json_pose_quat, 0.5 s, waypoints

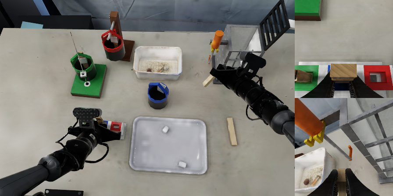R 450 -197 164, 81 31 -49, 3 -87 -50, 9. L 274 196 66, 64 -5 -77, -8 -100 0, 17. Camera -3 4 850, 44 5 -90, 5 -100 -3
{"right": {"position": [0.450, -0.197, 0.164], "rotation": [0.237, -0.856, 0.105, -0.447], "gripper": 0.009}, "left": {"position": [0.274, 0.196, 0.066], "rotation": [0.015, 0.940, -0.038, 0.338], "gripper": 0.017}}

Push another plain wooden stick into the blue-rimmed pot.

{"right": {"position": [0.439, -0.050, 0.200], "rotation": [0.274, -0.768, -0.294, -0.499], "gripper": 0.000}, "left": {"gripper": 0.000}}
